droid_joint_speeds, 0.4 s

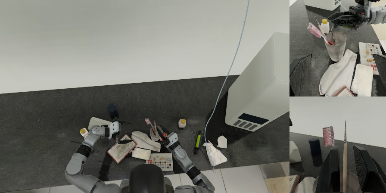R joints -14 -42 30 -9 42 -17 3, 327 -76 155, 82 56 14, 57 -82 -4, 17. L joints -70 74 -72 10 -74 -6 -62, 296 74 185, 8 -95 -31, -100 -9 2, 82. Camera 14 17 1084, 48 -2 -88, -3 -100 1

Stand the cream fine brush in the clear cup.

[0.57, -0.87, -0.47, -0.69, 0.55, 0.07, -0.03, 0.28, 0.00, 0.00, 0.00, 0.00, 0.00, 0.00, 0.00, 0.00]
